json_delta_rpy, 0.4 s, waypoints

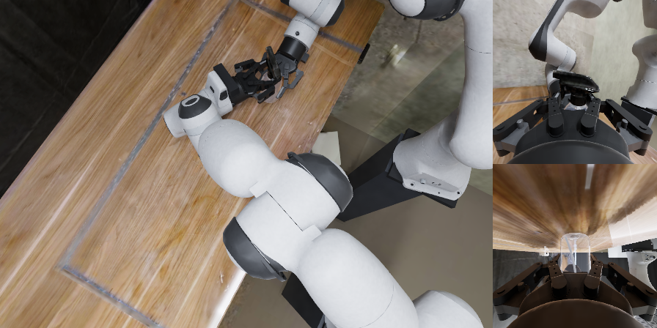R 489 -237 52, 6 93 -37, -100 7 0, 56. L 496 -250 133, -51 -86 0, -86 51 9, 49. Camera 324 231 940, 13 -24 -96, -88 -47 0

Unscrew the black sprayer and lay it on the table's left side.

{"right": {"position": {"x": -2.7, "y": 0.7, "z": -0.3}, "rotation": {"roll": -0.4, "pitch": -0.3, "yaw": -13.0}, "grip": 0.19}, "left": {"position": {"x": -0.1, "y": 4.1, "z": 2.2}, "rotation": {"roll": -0.3, "pitch": -0.6, "yaw": 22.1}, "grip": 0.43}}
